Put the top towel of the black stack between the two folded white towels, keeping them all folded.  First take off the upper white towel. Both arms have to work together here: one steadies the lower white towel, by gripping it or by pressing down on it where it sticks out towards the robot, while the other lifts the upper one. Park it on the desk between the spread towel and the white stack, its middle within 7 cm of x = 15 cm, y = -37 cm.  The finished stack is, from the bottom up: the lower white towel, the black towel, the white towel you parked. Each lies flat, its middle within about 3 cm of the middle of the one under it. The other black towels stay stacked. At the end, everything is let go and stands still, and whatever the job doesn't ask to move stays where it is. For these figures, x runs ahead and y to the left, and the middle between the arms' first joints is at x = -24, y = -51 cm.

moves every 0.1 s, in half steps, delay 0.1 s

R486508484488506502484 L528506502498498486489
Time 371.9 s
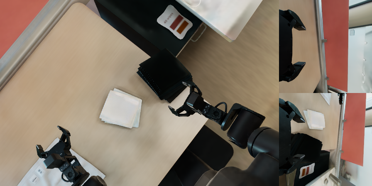C587 R537742262432560542551497586108e641678193 L405742221435528571574502567108e505707125

R472516470473514503485 L554510503496498469490
R460514465469516504473e473530503 L568506505497498465482e513500476
R458510466471516506481e478528513 L564504502497498465488e502498472
R460512465473512505473 L568508505494500467482
R460514465471514504482 L568506505494498467488
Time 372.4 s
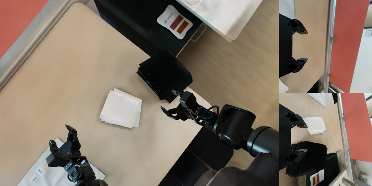C587 R531747254436568535561518577076e636683192 L419746221444548567570484569087e508707122

R460514467471516506474 L568506505497498465482e504500499
R460514467471516504482e471526506 L562504502497498465488e496500497
R462518465469514504473e481526522 L561508500494498467482
R462518465471512504481 L562504504496496467487
R464522465471514502473 L562508504497496465482e509502523
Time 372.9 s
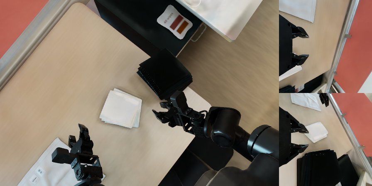C587 R522752244438574524570539560038e627690191 L437749222462567563560466572061e510708125

R461520463469516504482e481522522 L560510504497496465488e501500520
R462522465471514504481e485520524 L557520499494498467483
R464528465471512504488 L562522504497498465488
R465532463471514504487 L562528504497496465492
R462532465471516502493e481518520 L560534502495496465500
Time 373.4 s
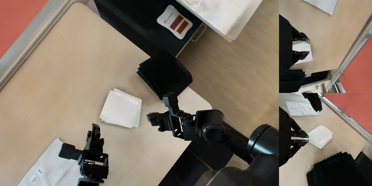C587 R513758235438577512575555536004e621694194 L455753223485578560545451575038e513708132

R477520477482508502500e496512528 L536524501497498479500
R479520479486506502500 L532524502496500481500
R479528477482508502500 L542528502497500477500e487500490
R477526475480508501500e487512519 L542532502497498477500e486500486
R487514490490506501500e504508533 L523522497496500487500
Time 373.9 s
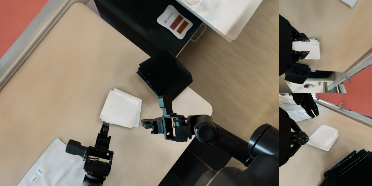C587 R506764228437578503577562517000e617697196 L466760224502581558532444577036e512708132

R489512489494502501500 L522518499497500490500
R488516484492504501500 L520516501497500490500
R487514488490504501500e499508524 L522518501497500490500e479498479
R489510491492504501500e505508537 L516512502499500492500e472498470
R493510493496502501500 L515516496497502494500
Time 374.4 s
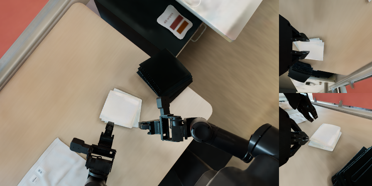C587 R504768225436577500577563508000e617699201 L471764224509582557525443578036e510708130

R493508489 L516510500499500494500
R493508493496502499500e504504531 L512510500499500494500
R491506493494502501500e505506539 L514508502499500494500e475496477
R493508491496500501500 L512508502499500494500e467494472
R497506496 L509510495
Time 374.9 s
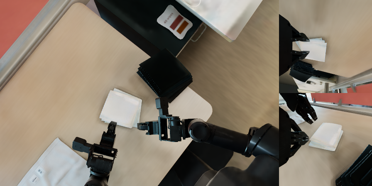C587 R502770224436577498577564504000e618700208 L474766224514582556521442579036e506707126

R498502498e503502523 L506504501
Re505502523
Le493498493
Le493498493
hold
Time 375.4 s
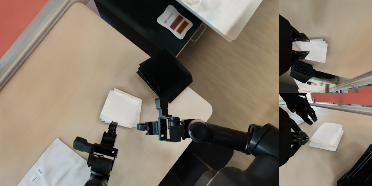C587 R502770223435576498576565503000e618700210 L475767224515582555521443579036e504707125

hold
hold
R490518503
R479532503
R482522502e483510534
R486516502498500500500e489508541
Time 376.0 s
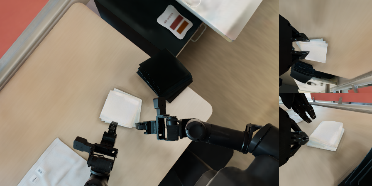C587 R500774224436577498577564503000e616702211 L475767224515582555522443579036e504707124

R488522498
R490516499
R496512499
R498512500e496502528
R498514498e498502532
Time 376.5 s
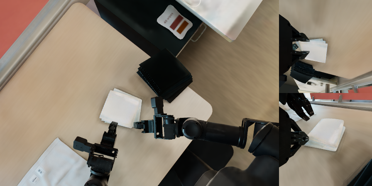C587 R498779224436577497577564502000e613703216 L475767224515582555522443579036e503707124

R499512496
R499508496
R500510500
R500514498e495502520
R502512498e497500522
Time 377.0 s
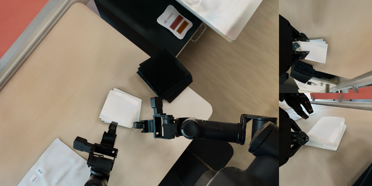C587 R497781224435576497576565502000e612703221 L475767224515582555522443579036e503707124

R504510497
R506508497
R506506497
R506506497
R506506497
R506506497
R506506499
R506506499
R504506499
R504506499
R504506499
R504504499
R504504499
R504504499 L501524508
R504504499 L500546516500502500500
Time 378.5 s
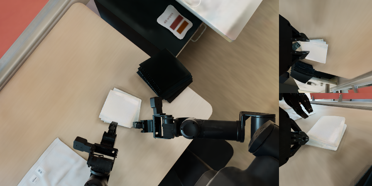C587 R497782224435576497576565503000e612703223 L475768224515582556522442579036e503707125

R504504499 L504552519
R504504499 L503546521498504500500e464492515
R504504499 L508530519e466492510
R504504499 L504518515
R504504499 L505508507500502500488
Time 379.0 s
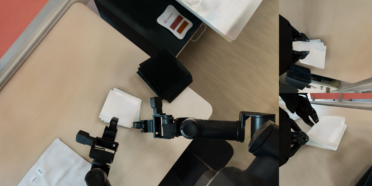C587 R497782224435576497576565503000e612703223 L475778229516582555523443579036e497705128

R504504499 L499506494500500500487
R504504499 L498508488500500500479e484494482
R504504499 L498510484500500500485e483494480
R504504499 L498510486498502502477
R504504499 L501508492498500500481
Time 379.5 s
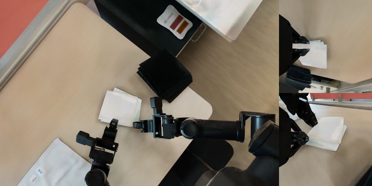C587 R497782224435576497576565503000e612703223 L475779228516582555523442578016e495705126

R504504499 L501506496498500500485
R504504499 L501504496500500500486
R504504499 L500476498500500500486
R504504499 L500448498498500500486
R504504499 L500424502
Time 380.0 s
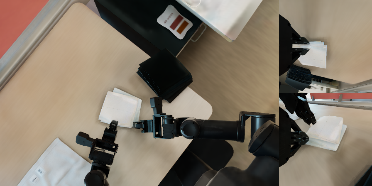C587 R497782224435576497576565503000e612703223 L475777227516582555523443579014e495704125

R504504499 L500416500e493496473
R504504499 L500408500e491494475
R504502499 L500406500
R504502499 L502404502
R504502499 L498404500
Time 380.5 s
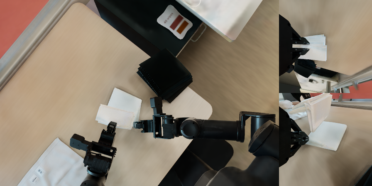C587 R497782224435576497576565503000e612703223 L475754227517582554523443579013e494704121

R504502499 L498404502
R504502499 L496404501
R504502499 L496440503e479492493
R504502499 L497480504e483492492
R504502499
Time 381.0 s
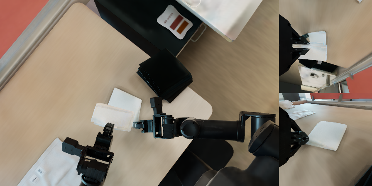C587 R497782224435576497576565503000e612703223 L475735227516582555523443579013e491703120

R504502499
R504502499
R502502498
R502502498
R504502499
R504502499
R502502498
R502502498
R504502499
R504502499
R504492499 L471498492
R506480499 L444496483
R502470500 L422494478
R496474503 L449496487
